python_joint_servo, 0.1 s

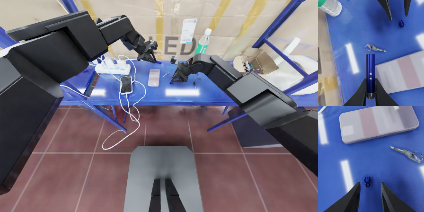R joints -50 24 50 -69 -52 42 57, 637 -65 41, 19 58 -79, 95 -30 0, 29. L joints 79 -16 -80 43 -1 -63 21, 721 55 107, 11 -63 -77, -86 33 -40, 11. Torso joints 100. Base. Camera 218 29 446, 49 0 -87, -1 -100 0
right.servo_j([-0.868, 0.425, 0.871, -1.206, -0.905, 0.737, 0.990])
right.gripper.move(0.029)
left.servo_j([1.377, -0.276, -1.399, 0.751, -0.016, -1.098, 0.370])
left.gripper.move(0.011)
torso.move(0.100)
base.move(0.000, 0.000, 0.000)

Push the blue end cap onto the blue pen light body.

right.servo_j([-0.860, 0.421, 0.874, -1.200, -0.894, 0.741, 0.978])
right.gripper.move(0.030)
left.gripper.move(0.000)
